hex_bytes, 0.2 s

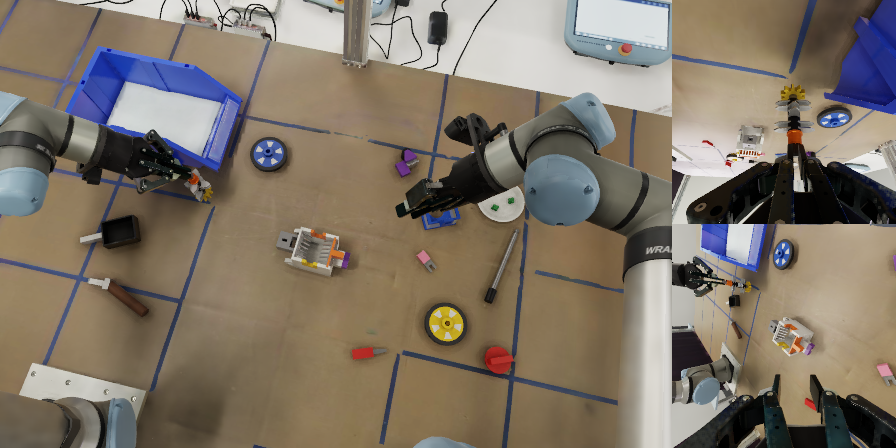R 130 722 257, -66 74 -14, 72 67 16, 38. L -308 812 371, 71 71 0, -1 0 100, 9. Camera 972, 0 95 31, 100 0 0

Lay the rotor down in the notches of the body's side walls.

80080080080080080090879D7FF79E800800800FFF
